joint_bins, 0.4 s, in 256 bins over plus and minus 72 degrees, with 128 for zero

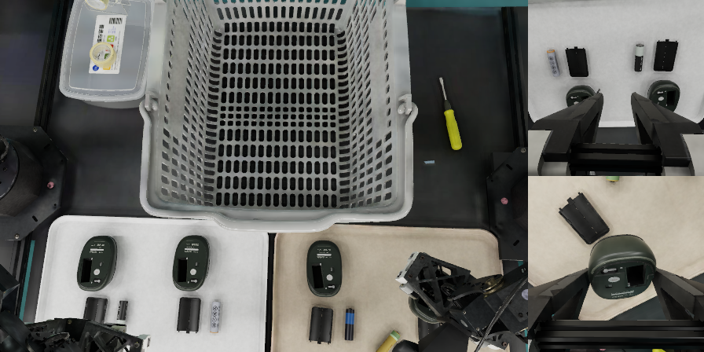R joints 37 -9 41 -3 57 -17, -158 -245 87, 2 5 -100, 55 83 5, 57. L joints -43 0 15 0 75 50, -239 207 170, -1 -1 -100, 4 100 -1, 25. Camera -163 -14 797, 24 4 -97, 5 -100 -3

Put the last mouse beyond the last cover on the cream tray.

132 134 132 115 135 96 68 128 128 128 128 128 128 109
